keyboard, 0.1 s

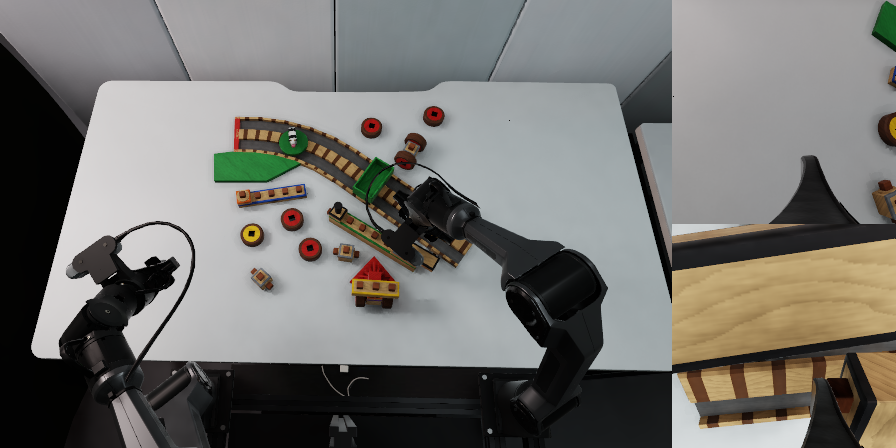R 179 889 354, 11 97 21, -74 -6 67, 43. L -325 759 206, -8 85 52, 82 -24 52, 47. Camera 954, 0 93 37, 100 0 0

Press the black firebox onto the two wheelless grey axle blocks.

R> a19 r19 s1 i2 e6 j7 x15 L> d11 f2 w8 k1 q4 l7 x1
